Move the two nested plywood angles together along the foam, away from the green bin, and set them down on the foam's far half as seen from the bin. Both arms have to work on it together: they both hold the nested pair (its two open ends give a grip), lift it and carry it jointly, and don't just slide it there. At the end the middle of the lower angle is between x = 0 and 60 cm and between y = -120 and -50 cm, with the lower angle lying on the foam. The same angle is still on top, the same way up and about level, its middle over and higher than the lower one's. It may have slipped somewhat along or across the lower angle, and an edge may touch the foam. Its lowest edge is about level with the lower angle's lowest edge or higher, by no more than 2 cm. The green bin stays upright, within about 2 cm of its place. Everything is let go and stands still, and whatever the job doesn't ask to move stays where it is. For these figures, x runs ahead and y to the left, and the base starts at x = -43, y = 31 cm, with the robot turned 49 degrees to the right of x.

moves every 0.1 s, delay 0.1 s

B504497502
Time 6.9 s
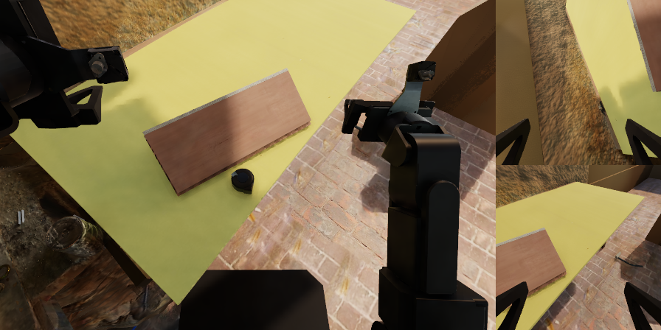C560 R561584340500536593600501499100e573609230 L445541320501538592503592462099e373546253

B508494505
B512491508
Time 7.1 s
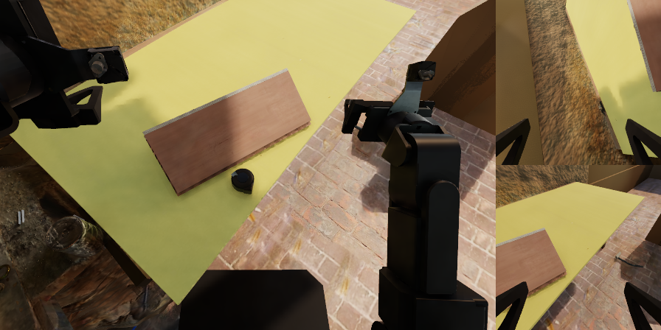C560 R561584340500536593600501499100e573609230 L445541320501538592503592462100e373546253

B515488509
B517487510
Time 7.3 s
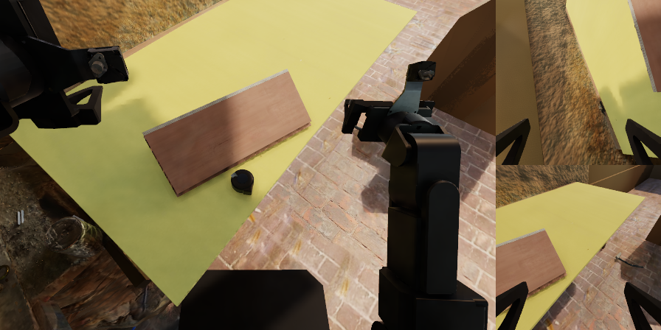C560 R561584340500536593600501499100e573609230 L445541320501538592503592462099e373546253

B517487510
B517487510
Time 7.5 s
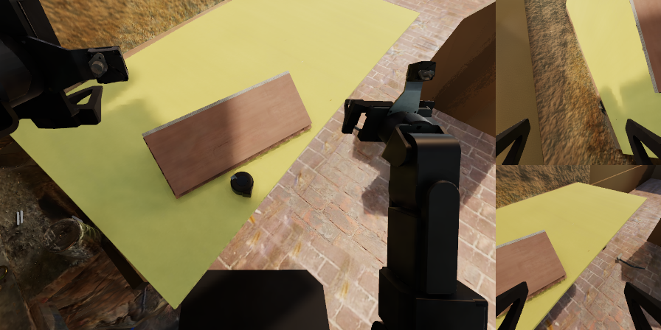C560 R561584340500536593600501499100e573609230 L445541320501538592503592462099e373546253

B517487510
B517487510
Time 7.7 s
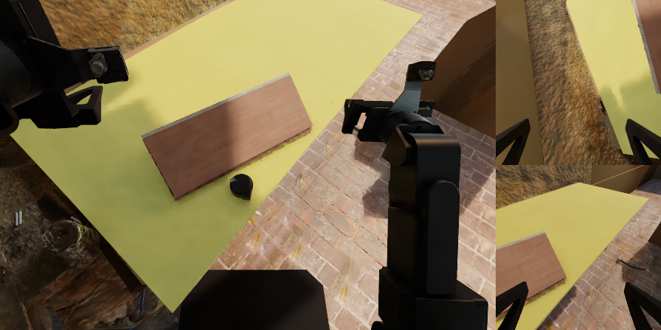C560 R561584340500536593600501499100e573609230 L445541320501538592503592462099e373546253

B517487510
B517487510
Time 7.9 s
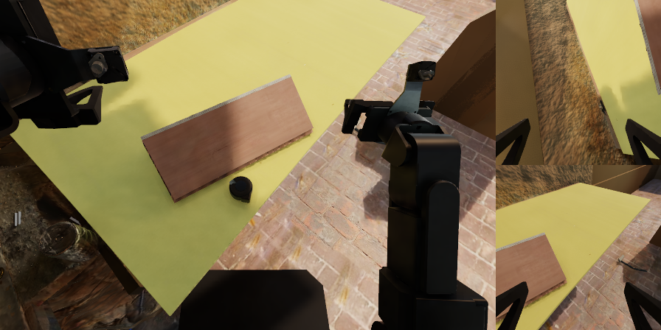C560 R561584340500536593600501499100e573609230 L445541320501538592503592462099e373546253

B517487510
B517487510
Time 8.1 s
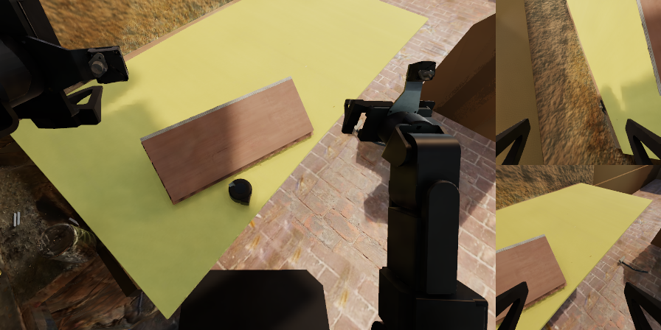C560 R561584340500536593600501499100e573609230 L445541320501538592503592462099e373546253

B516487510
B516487510
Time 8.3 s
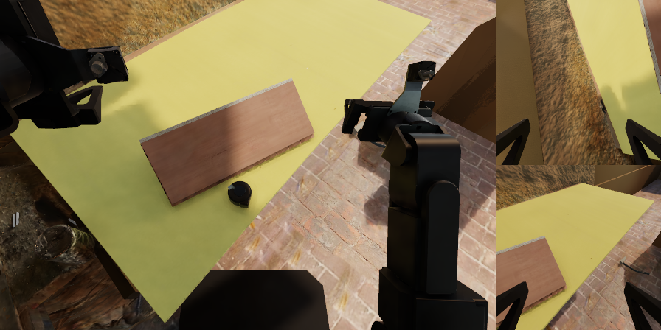C560 R561584340500536593600501499100e573609230 L445541320501538592503592462099e373546253

B516486510
B517486510
